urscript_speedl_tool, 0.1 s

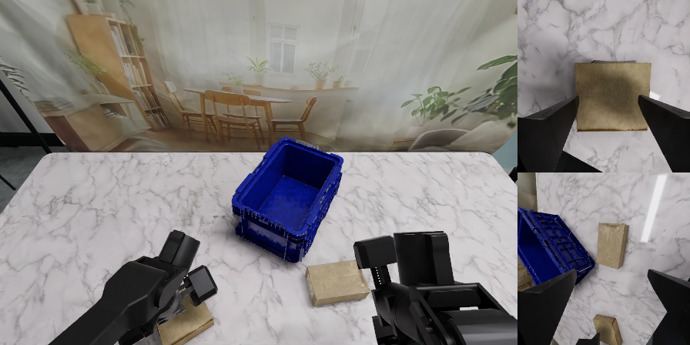R 195 507 194, -3 85 52, 20 52 -83, 86. L -180 637 208, -13 97 22, 84 -1 54, 69. Camera 707, 0 73 69, 100 0 0

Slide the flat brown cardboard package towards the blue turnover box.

speedl(in_tool([-0.035, -0.001, 0.016, 0.00, -0.09, -0.07]), a=5) # right
rq_move(0) # right
speedl(in_tool([-0.006, 0.013, 0.038, 0.00, 0.00, 0.00]), a=5) # left
rq_move(50) # left
